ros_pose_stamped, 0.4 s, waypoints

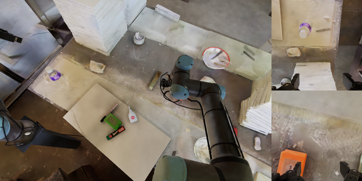R 669 -154 55, 0 0 -100, -22 98 0, 81. L 379 562 413, 47 1 -88, -2 100 0, 87. Camera 226 -151 907, 36 20 -91, 49 -87 0
right_pose: {position: {x: 0.6687, y: -0.1538, z: 0.0552}, orientation: {x: -0.111, y: 0.994, z: 0.002, w: 0.001}}
right_gripper: {position: 0.0808}
left_pose: {position: {x: 0.3792, y: 0.5621, z: 0.4126}, orientation: {x: -0.012, y: 0.970, z: 0.001, w: 0.244}}
left_gripper: {position: 0.0872}

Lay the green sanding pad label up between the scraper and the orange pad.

right_pose: {position: {x: 0.5287, y: -0.0289, z: 0.0631}, orientation: {x: -0.367, y: 0.930, z: 0.002, w: 0.001}}
right_gripper: {position: 0.0809}
